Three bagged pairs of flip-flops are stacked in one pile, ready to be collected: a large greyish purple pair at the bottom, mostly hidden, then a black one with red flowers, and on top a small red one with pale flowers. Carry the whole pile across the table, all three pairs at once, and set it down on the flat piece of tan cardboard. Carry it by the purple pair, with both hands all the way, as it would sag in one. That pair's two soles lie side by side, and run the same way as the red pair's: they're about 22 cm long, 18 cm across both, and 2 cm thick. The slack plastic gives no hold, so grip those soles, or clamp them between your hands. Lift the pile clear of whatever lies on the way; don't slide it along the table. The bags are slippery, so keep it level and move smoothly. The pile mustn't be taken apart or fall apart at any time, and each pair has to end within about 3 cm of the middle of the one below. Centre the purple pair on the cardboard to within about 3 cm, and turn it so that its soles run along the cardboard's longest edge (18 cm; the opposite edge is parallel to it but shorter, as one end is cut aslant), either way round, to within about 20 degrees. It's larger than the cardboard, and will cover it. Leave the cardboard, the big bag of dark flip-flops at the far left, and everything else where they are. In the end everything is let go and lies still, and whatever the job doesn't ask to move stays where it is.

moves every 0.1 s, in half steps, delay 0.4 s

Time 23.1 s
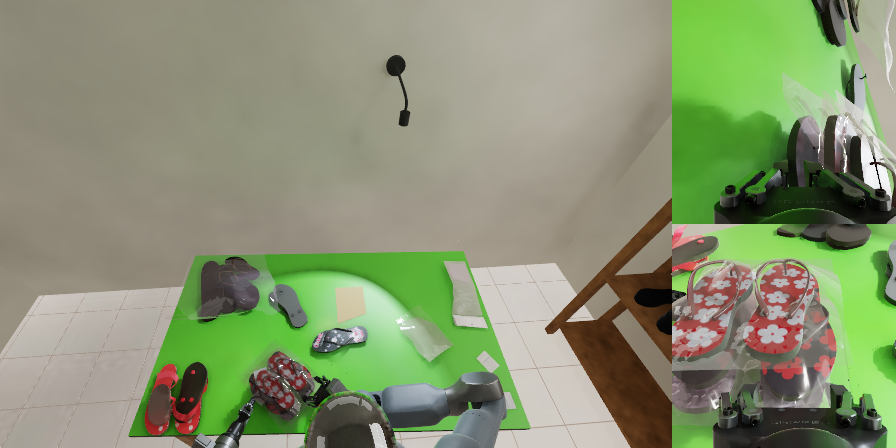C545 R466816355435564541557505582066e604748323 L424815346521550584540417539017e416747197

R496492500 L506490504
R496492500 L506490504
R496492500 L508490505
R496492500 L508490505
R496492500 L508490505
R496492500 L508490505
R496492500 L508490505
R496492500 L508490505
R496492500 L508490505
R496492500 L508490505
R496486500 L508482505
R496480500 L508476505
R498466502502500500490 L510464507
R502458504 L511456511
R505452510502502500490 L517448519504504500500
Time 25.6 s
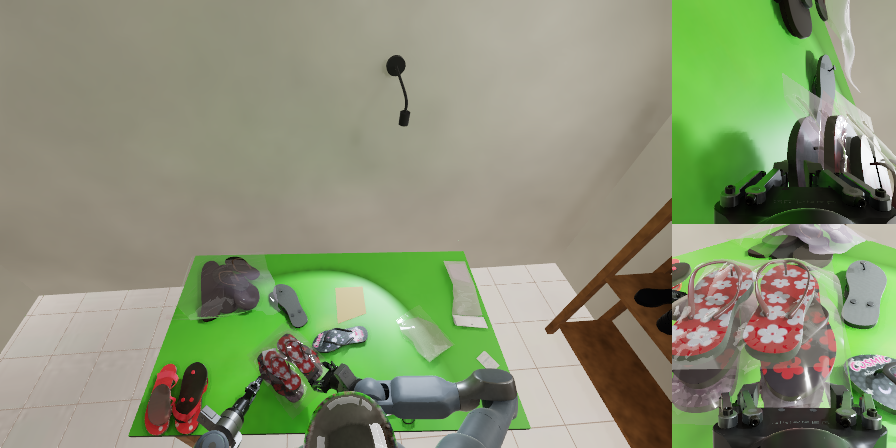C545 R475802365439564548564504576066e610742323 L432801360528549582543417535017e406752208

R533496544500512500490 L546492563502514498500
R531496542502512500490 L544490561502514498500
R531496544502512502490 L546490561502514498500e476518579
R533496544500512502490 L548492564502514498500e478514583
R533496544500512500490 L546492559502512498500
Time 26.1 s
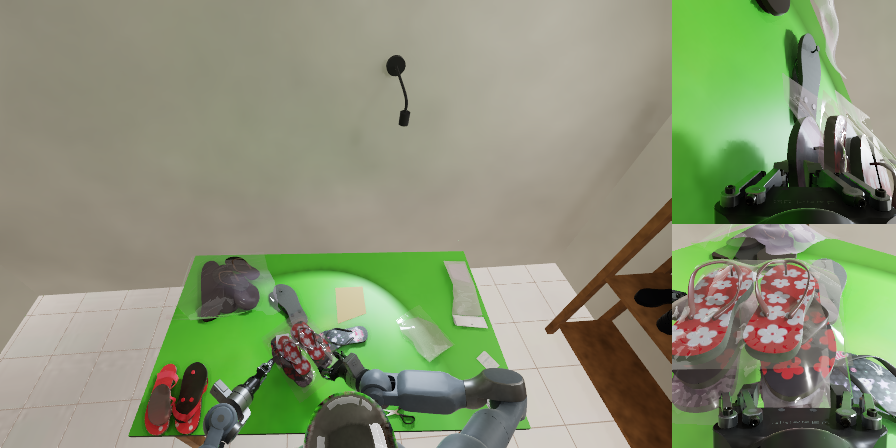C545 R484802375445564553572504569066e614738321 L441801376536549579546417530016e398759226

R531496544500510500490 L546492559502512498500
R533496546502512500490 L550492562502514498500e492512584
R533496544502512500490e507504488 L548490562502514498500e488502583
R531494544500512502490e505506488 L548490560502514498500
R533496544500512502490 L550492562500514496500
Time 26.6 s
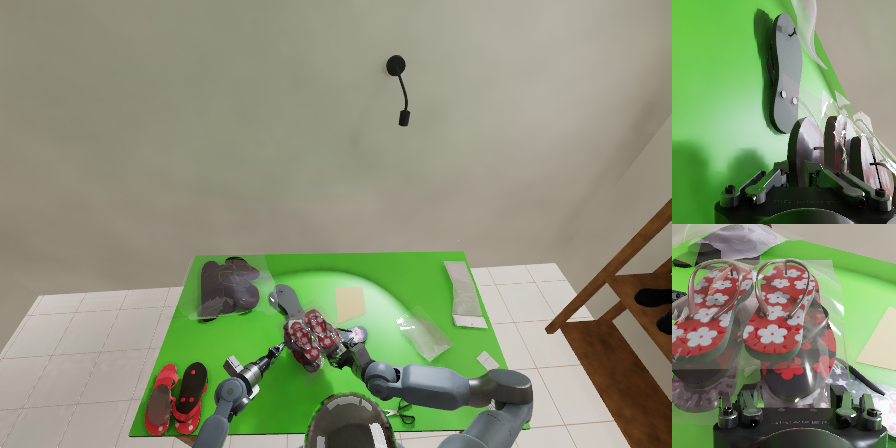C545 R493802386450564559579505562066e617737320 L450801391544549575549417526016e395765246

R533496546500510500490 L550494560500514496500
R531496546500510500490 L548494560500512496500e498490582
R531496546500512500490 L550492562502512498500e494482586
R531494546502512500490 L548492560502514498500
R531494546502512500490 L550492562502514498500
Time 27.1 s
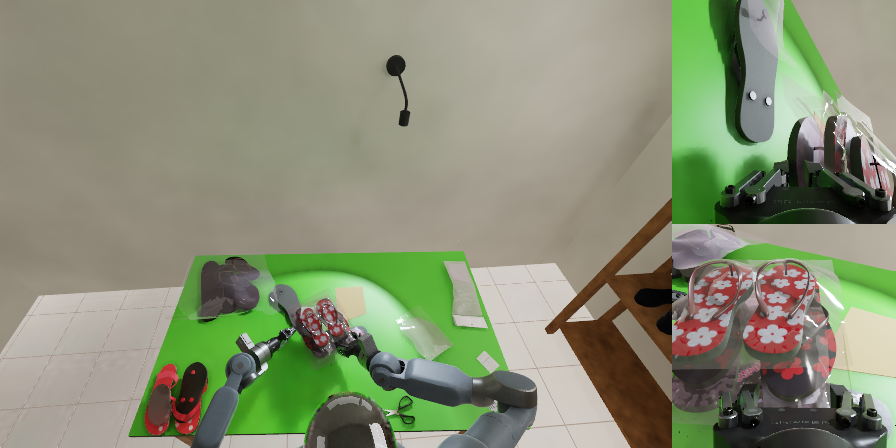C545 R502802397456564564585505553066e618737318 L459801406552549570552417520016e395767266

R533496548502512500490e496510498 L552492562502514496500
R531494548502512500490e496512498 L550490562502512496500e510474583
R529496546500512502490 L550492560500512496500e506464585
R529496548500512502490 L550492560500514498500
R531494548502512500490 L552492560500514498500
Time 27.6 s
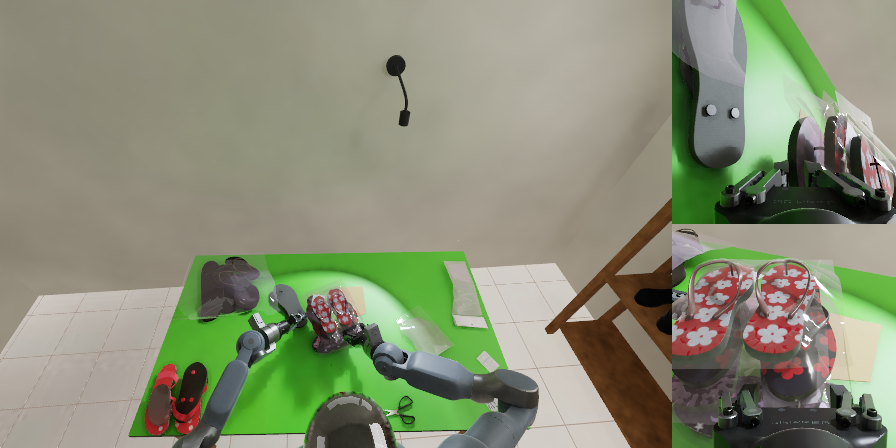C545 R511802408463564568589504545066e618736318 L469801421558549564554417515016e398766286

R530494550502512500490 L552492560500514498500
R530494550500512500490 L552492562500512496500e532458583
R527494546500512500490 L548492556502512496500e524452578
R523496540502510500490 L543494547502510498500
R522500536502508500490 L541498541500510498500
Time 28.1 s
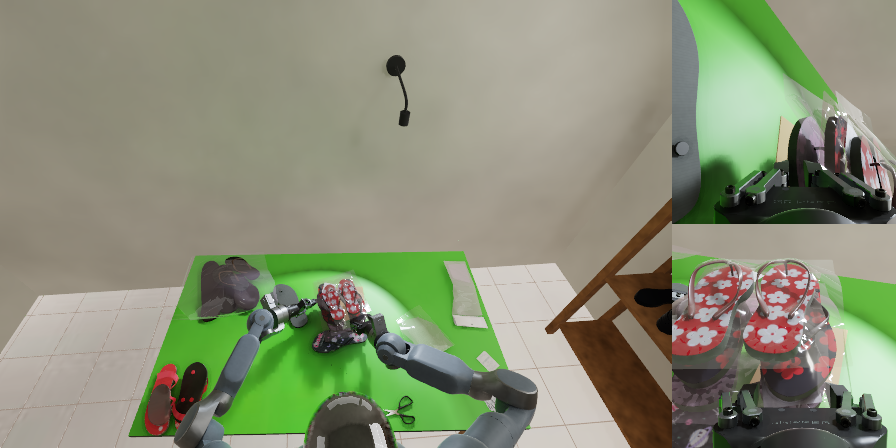C545 R519802419470564571593505535066e617737318 L479801436565550558555417509016e404760305

R520508531500508500490 L540506535500508498500
R514516529500506502490e488520499 L532512530500508498500
R511528521500506502490e486524495 L529522520500506498500e529468540
R507534517 L523530514
R503538510500502502490 L522534508500504500500
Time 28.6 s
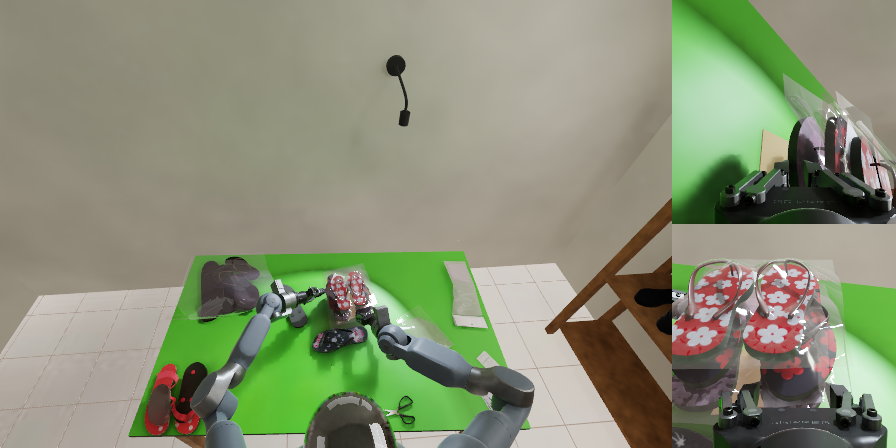C545 R526803428476564573596505527066e616738320 L487802449569550552556417505015e412751322

R503538508500502504490 L520532503
R502524506 L516518499
R500518504 L514514497498502500500e507486513
R500518506 L516514499e507484513
R500520506 L516516497
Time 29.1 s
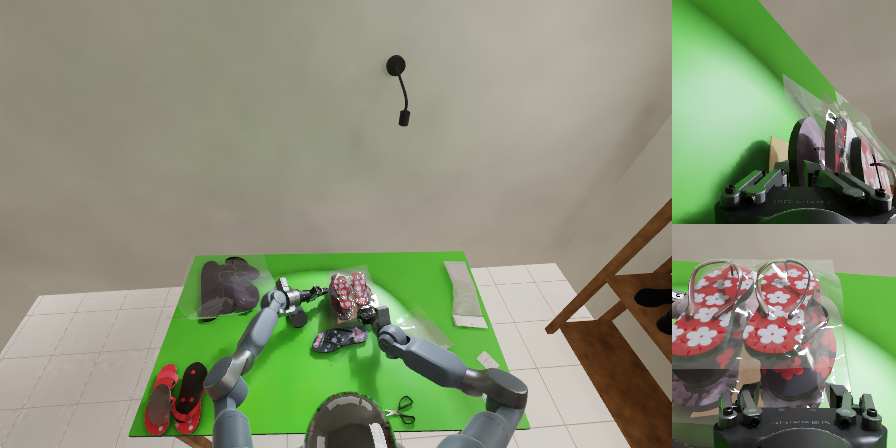C545 R528811431477564574597506524066e613742320 L490810453570550550557418503015e419746330

R500512504 L516508497
R502508504e494512494 L518504497
R502508504502500502490e494514494 L518504497
R502512504 L518506497
R500510504 L516506497e505490508
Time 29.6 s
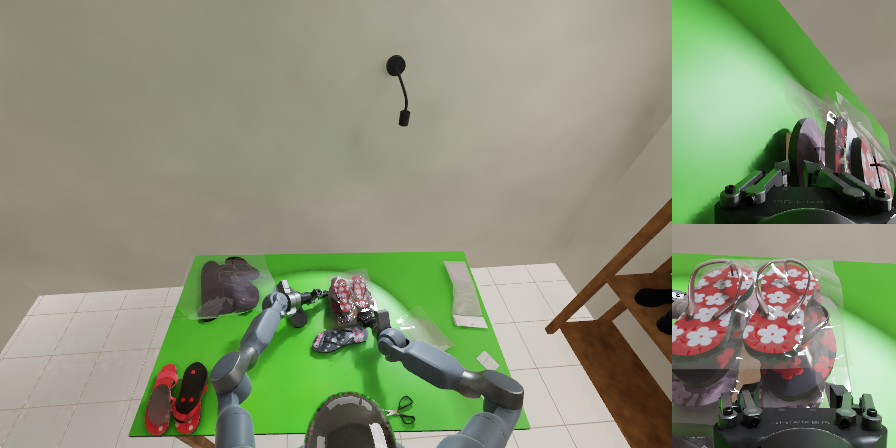C545 R528817431477564573597508524066e612744319 L489816453570552550558419504015e422744333

R500506504 L516504497e501486508
R498502506 L516500497
R500502506 L516500499502502500500
R500502504 L516500497
L518498495
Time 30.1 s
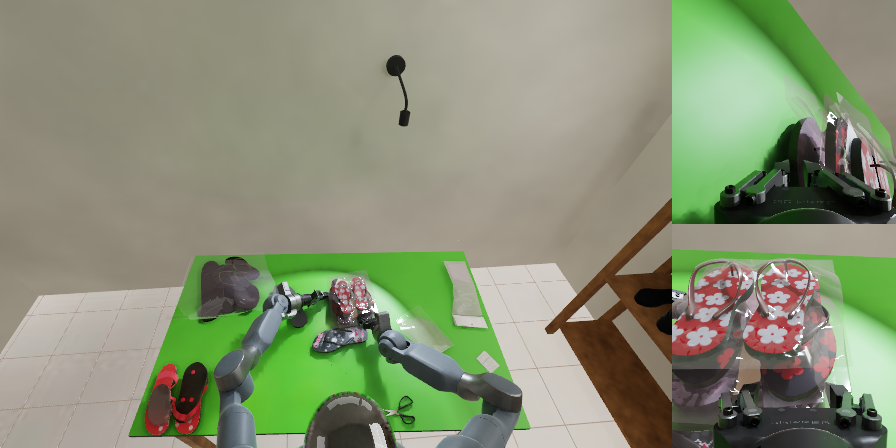C545 R528820431476563574597508525066e611746318 L490819453570552550558418504014e423743333

L516498495
L516498495
L516498495
L516498495
L516498495
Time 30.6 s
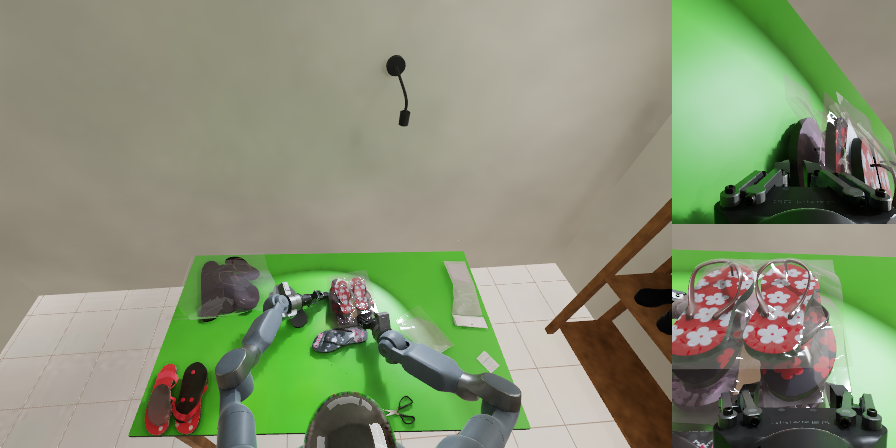C545 R528821432476563574597508524066e611747318 L489819454569552550558419503014e424742334

L518498495
L519498493
L519496493
L519496493
L517496493
L517496493
L508498497498502498514
L500500500498502498507
R500502500502502498490 L498498498500502498506
R502504500504502494490 L494498494
R504506500504500494490 L491494487
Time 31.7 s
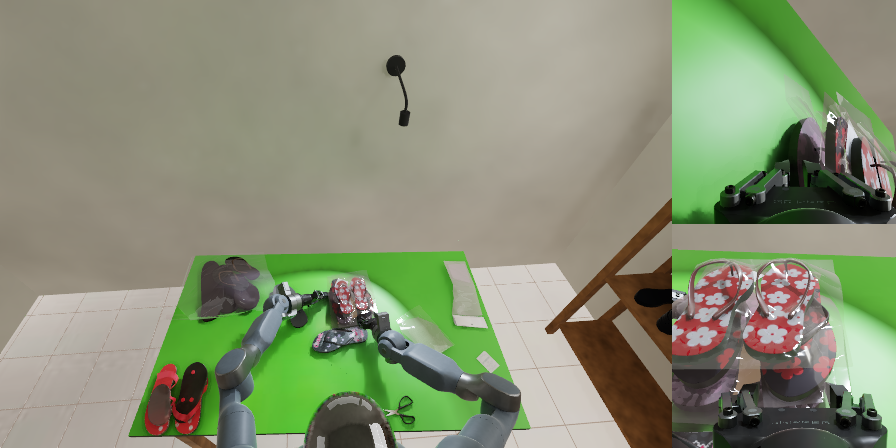C545 R528821432476563574597508524066e611747318 L489819454569552550559419503015e424742334

R510506503504500494490 L491486485
R516506505502502496518 L491472485e457480491
R520504505500504496518 L491462485e453474491
R520502507500504496516 L487462481
R520502507500504496506 L485460481
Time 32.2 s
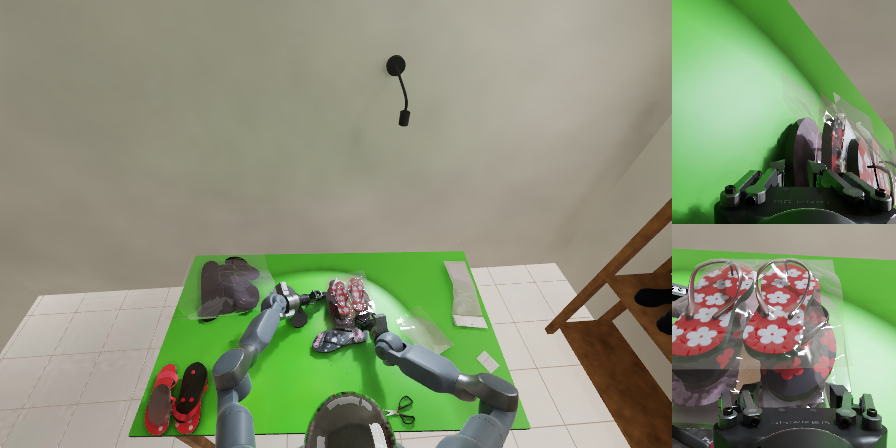C545 R525821431476562575596506526066e609748319 L487819453569552550559419503023e421742333

R522494496 L487456483
R527486486 L489454485
R530472468 L491458485
R533462456 L491462487e468468494
R530454452 L493468489e474466498
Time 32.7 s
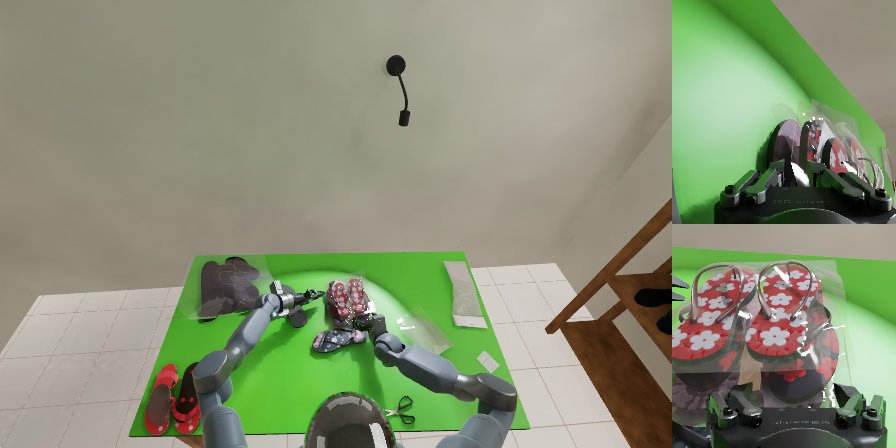C545 R525822431476562575596505526082e610748318 L482810449570552550558419503023e409737330

R525456458 L495478492
R522470473e524492474 L497490492
R521476483e518496477 L498494494
R523478486 L496496496
R523476490 L496494498e494478506
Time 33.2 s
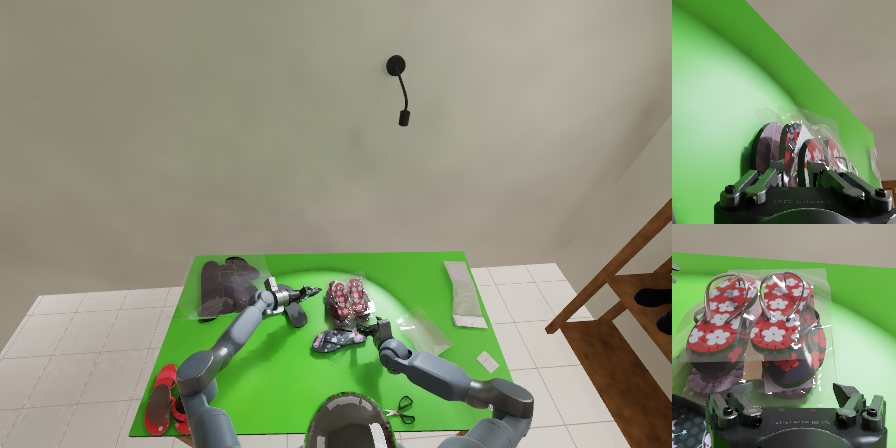C545 R529813421477562575597505525082e617744313 L480801447570551550558418503023e402731328

R521480491 L496496498e493474508
R522486496 L496496498
R522488498 L498498496
R522490500 L498500496
R520490501 L498500498
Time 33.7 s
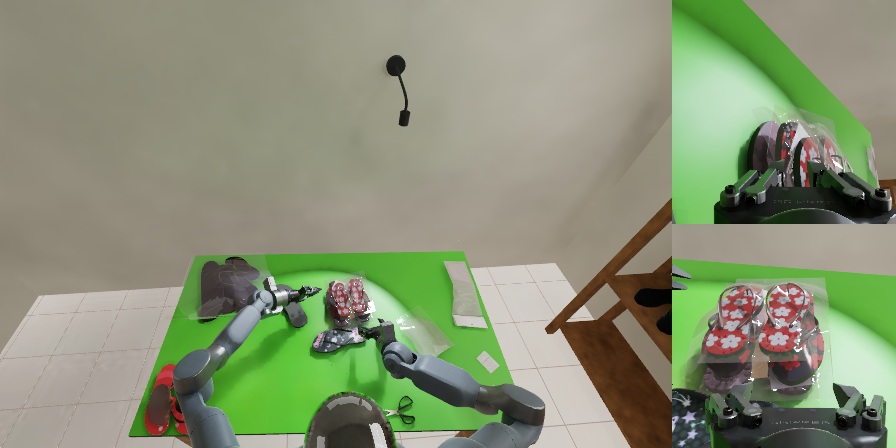C545 R529806415477562575596505526082e621742310 L479799446570551550558418503023e400729328

R520490503 Le500482506
R522488504 L496500498e497478508
R522492506
R520496505
R520500507
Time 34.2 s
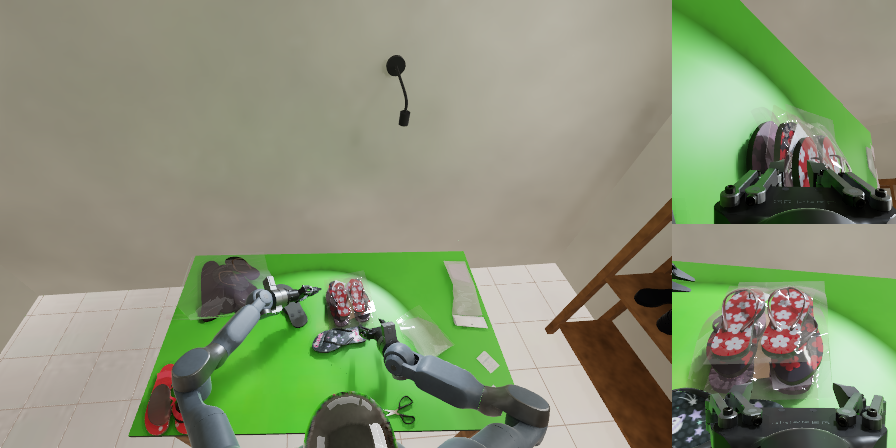C545 R530803413476562575596506526082e622740309 L479798446570551550558418503023e399727328

R520500507
R522502508
R522502508
R522502508
R520502507
R520502507
R516502505
R514502505
R514500505
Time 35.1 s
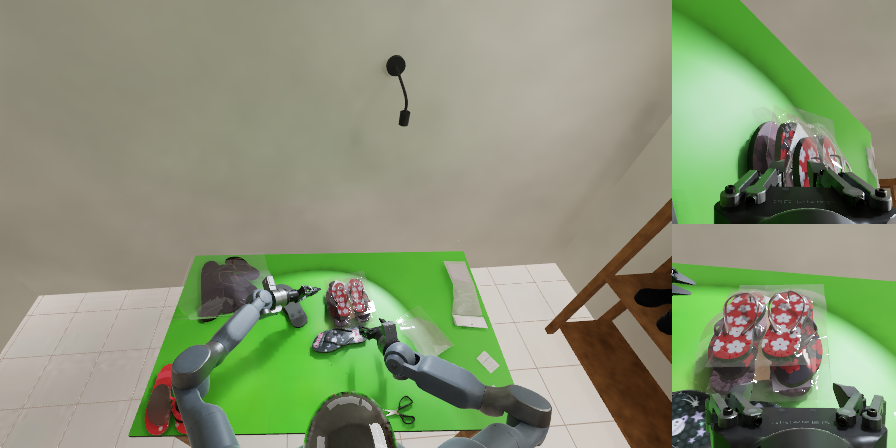C545 R530801413477562575596505526082e623740308 L478798446570551549558418503023e399724329

R514500505
R514502505
R512502505
R512502505
R512502505
R512502505
R512502505
R510500505
R506500502
R504500500
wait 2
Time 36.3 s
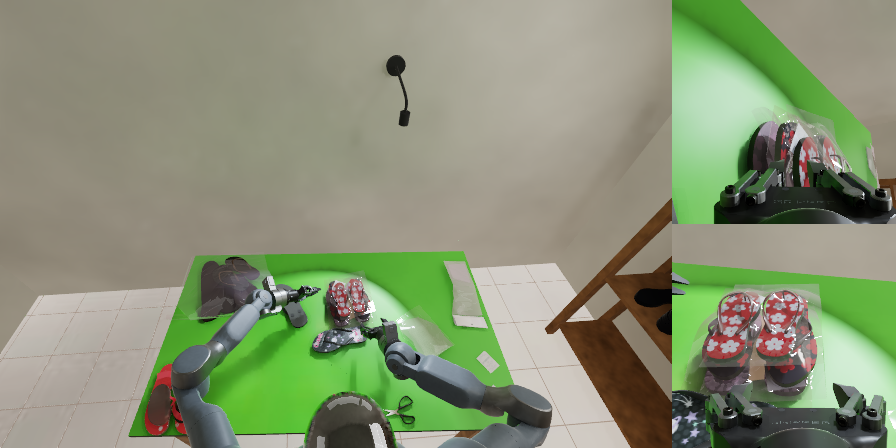C545 R532802414478562575597505525082e623739308 L478798446570551549558418503023e399724329

hold
hold
hold
hold
hold
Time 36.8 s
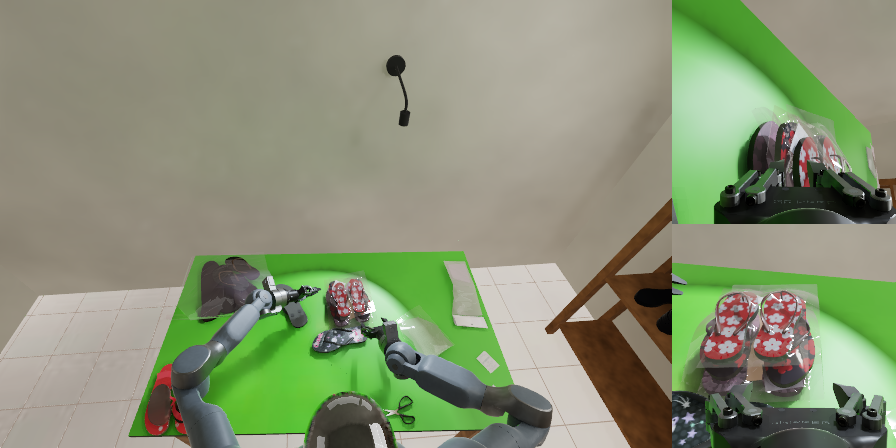C545 R532802414478562576597504524082e623739308 L478798446570551549558418503023e399724329

hold
hold
hold
hold
hold
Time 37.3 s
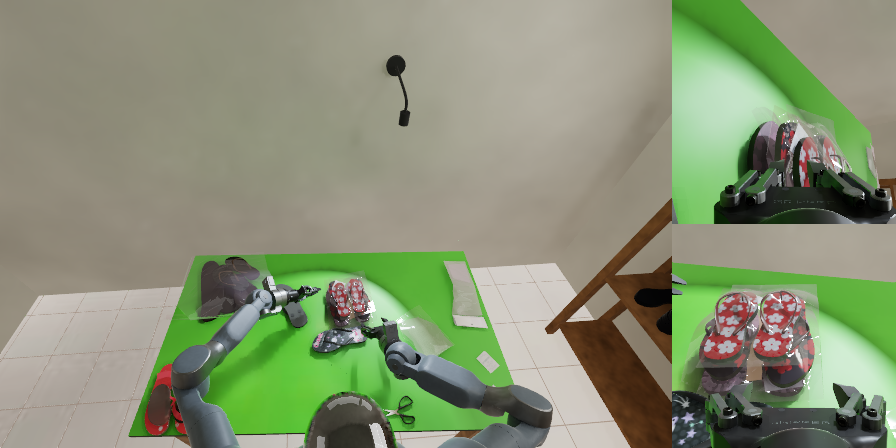C545 R532802414478562576597504524082e623739308 L478798446570551549558418503023e399724329

done
